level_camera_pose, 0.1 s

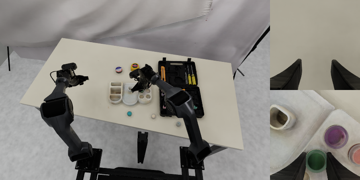R 28 902 544, -8 99 11, 83 1 56, 27. L -372 826 546, -9 93 36, 97 0 24, 39. Camera 962, -1 86 51, 100 2 0
R507726386492599511583501556027 L407706386491593536597500524039

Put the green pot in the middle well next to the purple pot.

R507726385493599510583500556023 L407706386490593536597500524040
